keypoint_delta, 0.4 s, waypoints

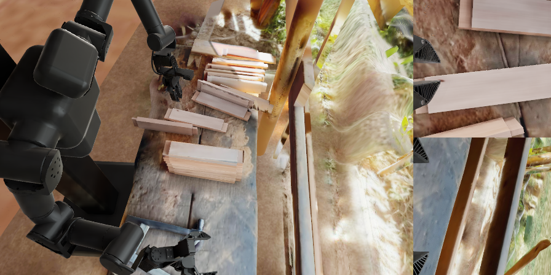R 35 996 131, 81 57 14, 19 -3 -98, 108. L -146 1046 888, 17 98 -8, -37 -1 -93, 26. Camera 1156, 0 85 53, 100 0 0

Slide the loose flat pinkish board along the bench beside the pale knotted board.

L534502561503501510498500482
